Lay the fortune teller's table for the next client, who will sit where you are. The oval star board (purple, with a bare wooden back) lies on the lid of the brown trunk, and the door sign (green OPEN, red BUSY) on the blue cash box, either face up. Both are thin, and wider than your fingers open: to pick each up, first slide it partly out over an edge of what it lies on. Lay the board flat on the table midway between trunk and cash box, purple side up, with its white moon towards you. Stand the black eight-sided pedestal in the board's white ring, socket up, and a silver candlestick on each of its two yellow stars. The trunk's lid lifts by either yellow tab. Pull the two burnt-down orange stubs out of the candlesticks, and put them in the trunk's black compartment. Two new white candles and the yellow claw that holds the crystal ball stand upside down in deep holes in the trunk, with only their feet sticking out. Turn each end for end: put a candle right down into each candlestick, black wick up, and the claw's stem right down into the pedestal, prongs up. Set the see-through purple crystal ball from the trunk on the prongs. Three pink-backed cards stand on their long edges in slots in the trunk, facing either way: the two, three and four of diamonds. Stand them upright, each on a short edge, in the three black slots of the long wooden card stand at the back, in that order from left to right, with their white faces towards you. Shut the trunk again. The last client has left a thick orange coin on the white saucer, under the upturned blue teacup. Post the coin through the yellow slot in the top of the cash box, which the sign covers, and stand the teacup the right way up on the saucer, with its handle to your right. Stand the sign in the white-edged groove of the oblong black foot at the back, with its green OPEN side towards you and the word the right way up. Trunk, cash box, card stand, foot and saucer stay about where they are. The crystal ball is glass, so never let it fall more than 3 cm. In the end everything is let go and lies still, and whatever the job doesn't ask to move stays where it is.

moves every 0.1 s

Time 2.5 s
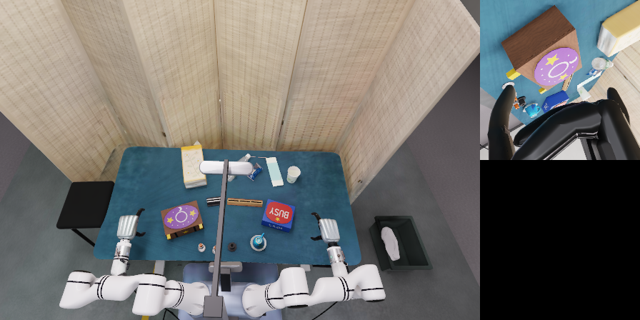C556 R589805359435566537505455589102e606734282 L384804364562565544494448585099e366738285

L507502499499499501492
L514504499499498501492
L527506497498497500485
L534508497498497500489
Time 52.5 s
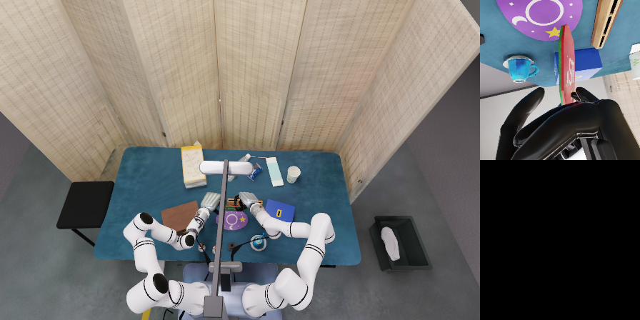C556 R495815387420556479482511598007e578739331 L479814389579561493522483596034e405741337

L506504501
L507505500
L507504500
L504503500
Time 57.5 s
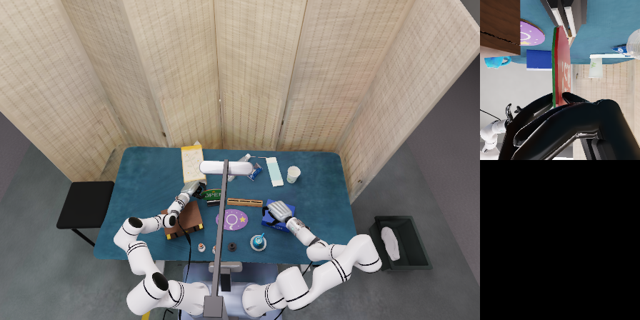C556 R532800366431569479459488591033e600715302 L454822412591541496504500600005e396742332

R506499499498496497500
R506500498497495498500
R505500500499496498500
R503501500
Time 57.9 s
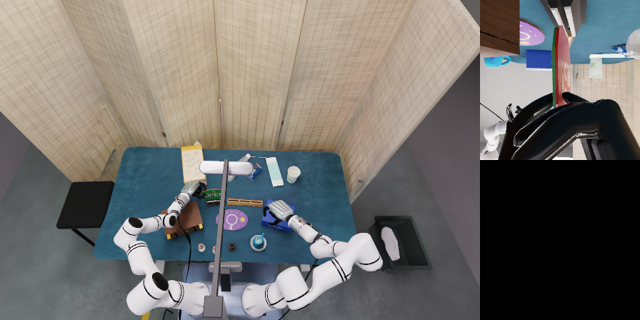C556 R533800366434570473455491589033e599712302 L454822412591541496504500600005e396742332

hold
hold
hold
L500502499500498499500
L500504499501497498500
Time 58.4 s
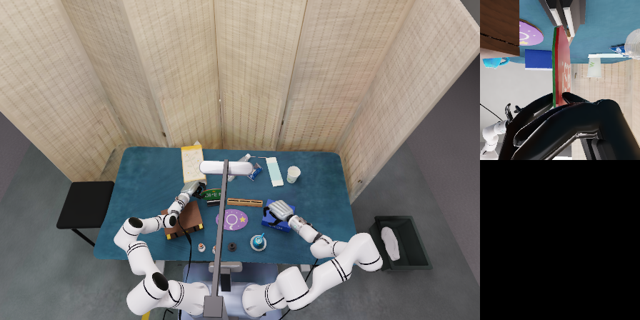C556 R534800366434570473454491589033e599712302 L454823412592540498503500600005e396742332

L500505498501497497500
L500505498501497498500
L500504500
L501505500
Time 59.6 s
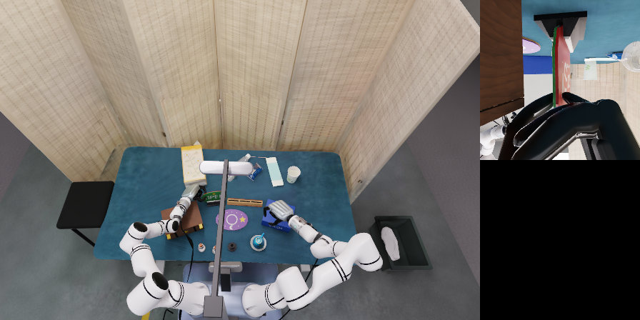C556 R534800366434570473455491589033e599712302 L454830412593537501499499600005e399750331

hold
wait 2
L500500500500500500540
L500500500500500500540
L500500500500500500526
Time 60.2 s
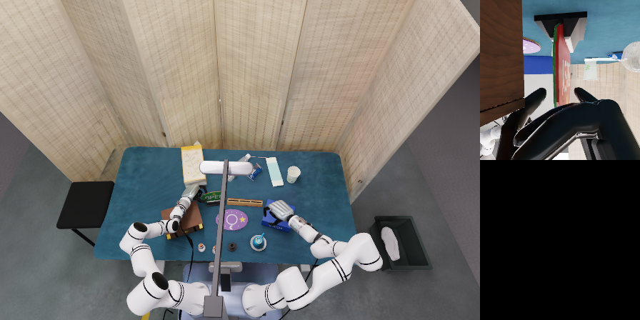C556 R534800366434570473455491589033e599712302 L454830412593537501499499600032e399750331

L500500500500500500507
hold
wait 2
L495498499
L490496499
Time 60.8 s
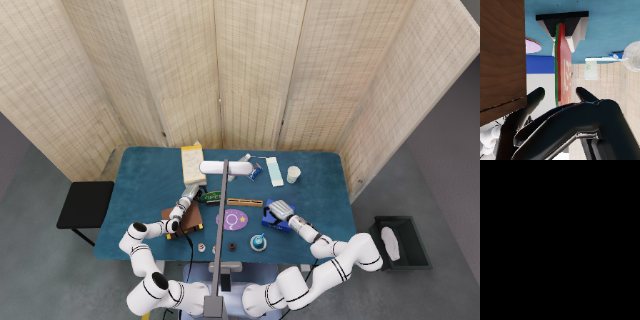C556 R534800366434570473455491589033e599712302 L453830411593537501499499600034e397750330

L482489497
L478484495
L484480484504502502509
L493478475507505504509
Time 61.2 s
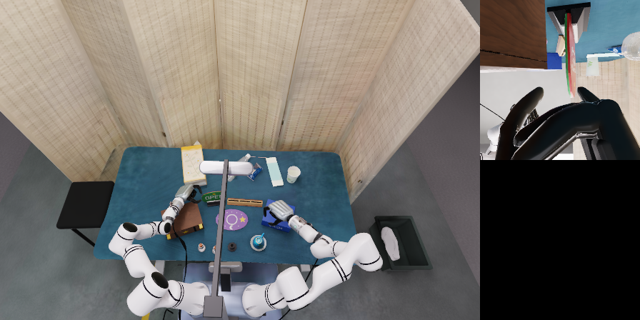C556 R534800366434570473455491589033e599712302 L447823407592540500502495600038e391744328

L502483467507506503515
L503487467508506504513
L504491465508506504508
L505492465509507505514
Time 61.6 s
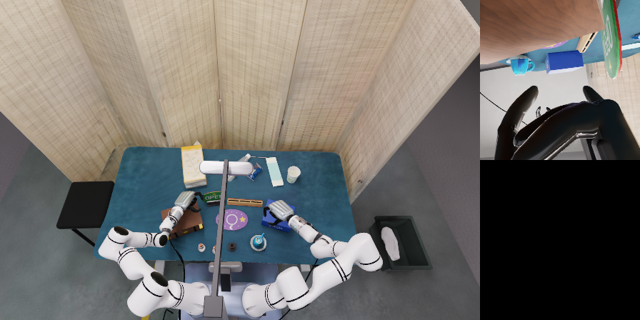C556 R534800366434570473455491589033e599712302 L449818393589546497512484598051e384742323

L505495465510508506513
L505496470509506504509
L506500470510506505514
L509504466513508506513
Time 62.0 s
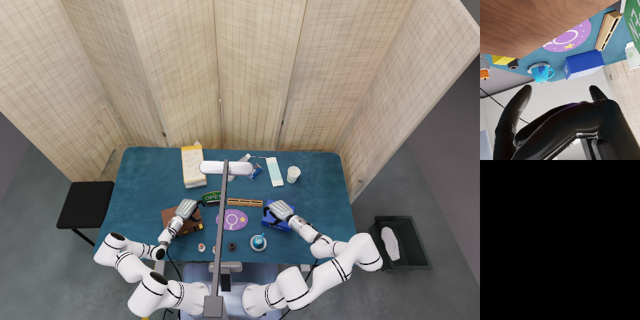C556 R534800366434570473455491589033e599712302 L452817380584555496525470592064e382746318

L507504477508506503508
L505509481508505504510
L505511481513507507510
L507510482508505504507
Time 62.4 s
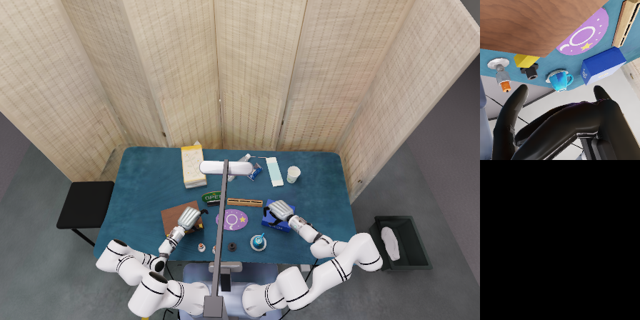C556 R534800366434570473455491589033e599712302 L454821371579561496535460585072e382753314

L505511489508504504505
L504514492510504505505
L506517490509505504505
L504510494505503502500
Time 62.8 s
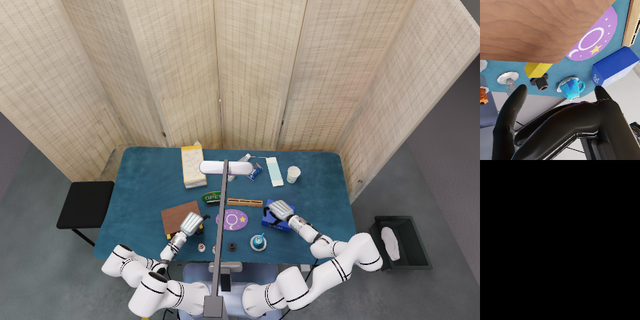C556 R534800366434570473455491589033e599712302 L456826368575566499542453577074e385760312

L502508498504502502500
L501508501505502503500
L501510501505502503500
L501508501504502502500
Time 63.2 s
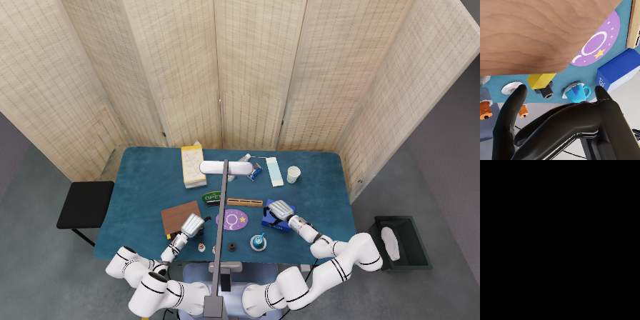C556 R534800366434570473455491589033e599712302 L457829368573569501546450573074e388764312

L501507500503501501500
L500504503
L499503505501501501500
L499502505
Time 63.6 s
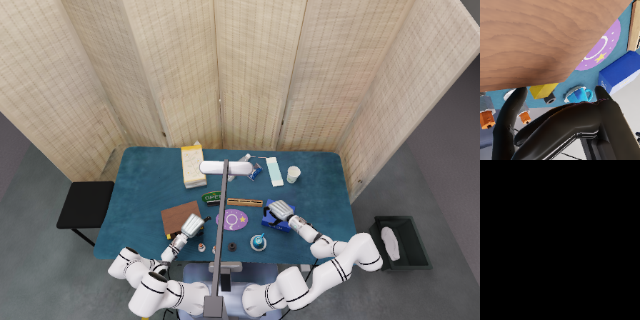C556 R534800366434570473455491589033e599712302 L456831369572570502548448571074e389766311

L501501503
L502501501
hold
hold
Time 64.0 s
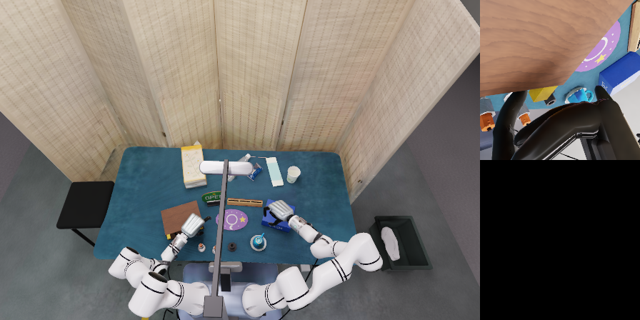C556 R534800366434570473455491589033e599712302 L456831370572570502548448571074e389766312

hold
L500500504
L499500508
L497500512501500500490
L495500514501500500490
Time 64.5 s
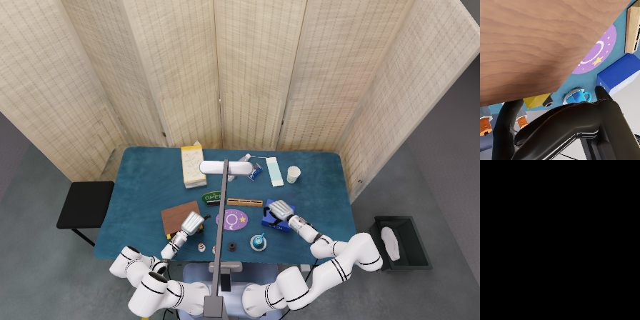C556 R534800366434570473455491589033e599712302 L455831373572569502548448571073e390765313

L494499507501499501478
L494498500500499501481
L495490498498495502487
L495484499496491504494
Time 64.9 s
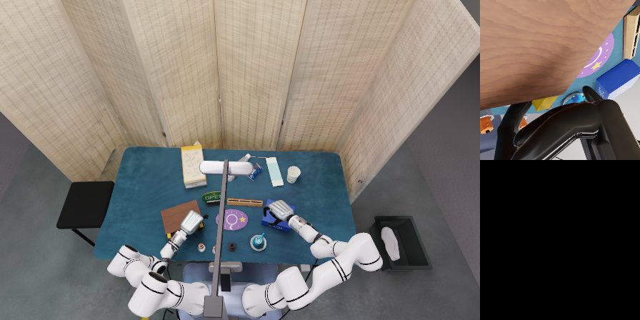C556 R534800366434570473455491589033e599712302 L454829373569573505547451573047e388763313

L496475501493487503493
L496471504493485504500
L495469507492484504494
L495468509490483504500
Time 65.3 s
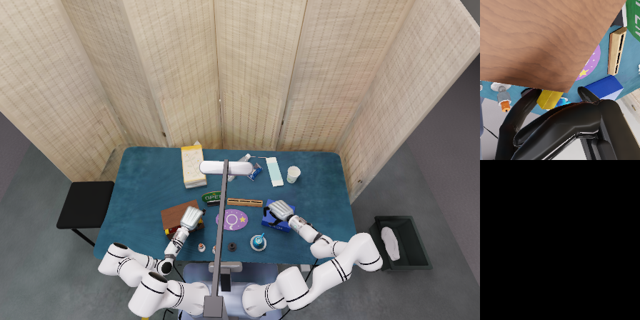C556 R534800366434570473455491589033e599712302 L451819375560579511534463586038e383755313

L495469512490483504494
L496468514491483503500
L495469517491483502494
L495470519490483502500
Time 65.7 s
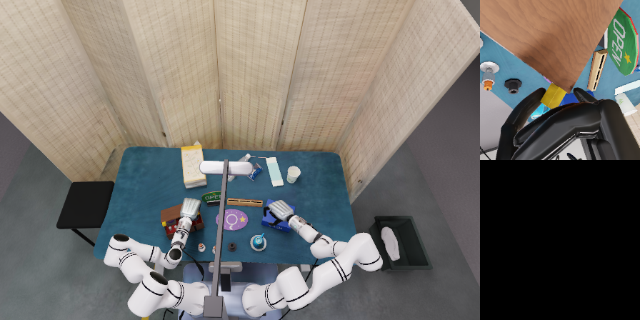C556 R534800366434570473455491589033e599712302 L448808381551585513513478597029e386750321

L493473523490483502495
L493474525491483502500
L491477528491483502500
L490479531490483502500
